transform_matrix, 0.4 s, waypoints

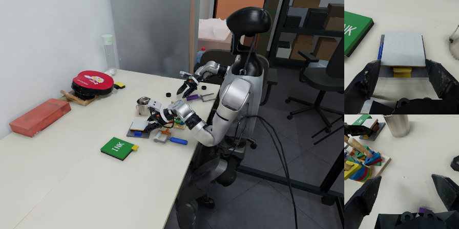R 289 -175 54, 50 65 -57, 62 -73 -30, 83. L 353 107 37, 80 17 -57, 21 -98 -1, 70. Camera -16 792 627, 28 -77 -57, -94 -35 0
right matrix: 0.609 0.620 0.495 0.289 0.207 -0.727 0.655 -0.175 0.766 -0.296 -0.571 0.054; gripper: 0.083
left matrix: 0.559 0.207 0.803 0.353 0.112 -0.978 0.174 0.107 0.822 -0.007 -0.570 0.037; gripper: 0.070

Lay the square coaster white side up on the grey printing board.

right matrix: 0.609 0.620 0.495 0.289 0.207 -0.727 0.655 -0.175 0.766 -0.297 -0.571 0.054
left matrix: 0.562 0.216 0.799 0.353 0.123 -0.977 0.177 0.109 0.818 -0.001 -0.575 0.030; gripper: 0.048
